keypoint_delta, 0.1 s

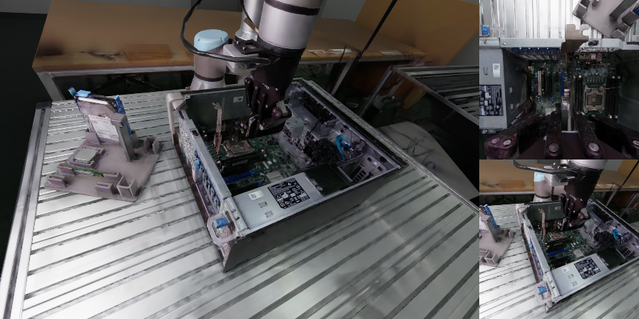R 79 266 344, 0 100 1, -45 -1 89, 17. Camera 470, 11 73 68, 99 -15 0

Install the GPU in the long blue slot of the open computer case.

R500537502492499513507500483
